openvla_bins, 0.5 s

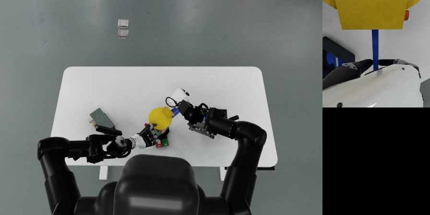R 100 -16 1193, 18 27 95, -64 -70 32, 7, tips -20 121 198, -21 157 219, -32 110 174, -53 115 167, -72 125 156. L -25 83 1114, 59 -75 30, 4 40 91, 6, tips 30 120 189, 33 164 198, 39 126 149, 60 131 142, 82 135 135. Camera 1221, -2 -40 -92

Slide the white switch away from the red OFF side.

127 129 128 128 127 128 125 129 123 131 130 142 129 128 128 128 128 128 128 128 128 128 128 128 128 129 129 127 96 128 125 128 128 138 130 128 128 128 128 128 128 128 128 128
